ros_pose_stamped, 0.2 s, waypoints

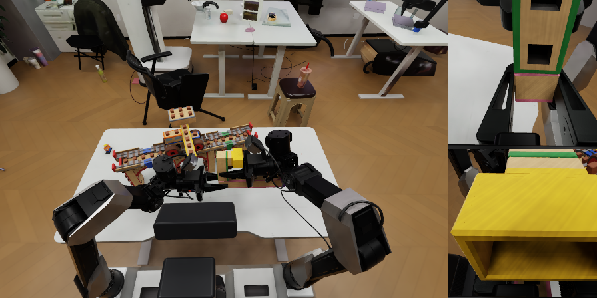R 241 -72 295, 3 99 -16, 97 -6 -22, 31. L 229 -74 245, -4 -100 6, -97 5 24, 31. Camera -86 -54 804, 62 -4 -78, -4 -100 1
right_pose: {position: {x: 0.2411, y: -0.0723, z: 0.2945}, orientation: {x: -0.602, y: -0.467, z: -0.411, w: 0.501}}
right_gripper: {position: 0.0313}
left_pose: {position: {x: 0.2293, y: -0.0739, z: 0.2445}, orientation: {x: 0.532, y: -0.433, z: 0.436, w: 0.582}}
left_gripper: {position: 0.0313}

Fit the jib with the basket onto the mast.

right_pose: {position: {x: 0.2420, y: -0.0723, z: 0.2908}, orientation: {x: -0.605, y: -0.466, z: -0.408, w: 0.500}}
right_gripper: {position: 0.0000}
left_pose: {position: {x: 0.2292, y: -0.0739, z: 0.2408}, orientation: {x: 0.538, y: -0.432, z: 0.430, w: 0.582}}
left_gripper: {position: 0.0000}
